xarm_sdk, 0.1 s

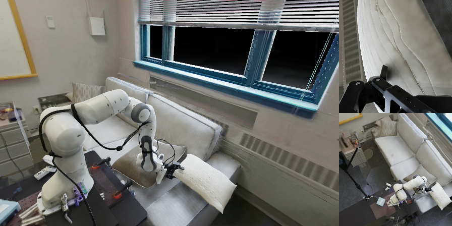R 615 -148 149, 67 -68 -31, -22 22 -95, 86. Camera -98 -675 1058, 65 62 -44, 71 -70 5
arm.set_servo_cartesian([615.5, -147.8, 148.6, -108.1, 0.2, -135.4])
arm.set_gripper_position(843)

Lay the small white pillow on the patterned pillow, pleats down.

arm.set_servo_cartesian([615.5, -147.8, 148.6, -108.1, 0.2, -135.6])
arm.set_gripper_position(811)
